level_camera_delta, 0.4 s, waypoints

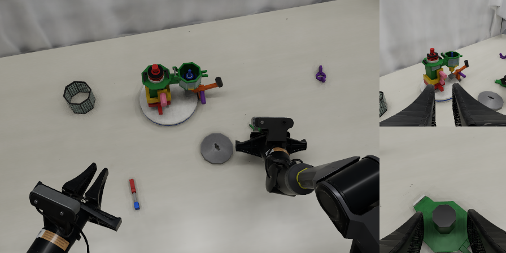R 188 957 427, -1 64 77, 100 0 1, 40. L -169 739 246, 39 17 90, 92 0 -40, 17. Camera 986, 0 91 42, 100 0 0

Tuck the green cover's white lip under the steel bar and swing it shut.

R500500500499500500460 L500500500500500500501
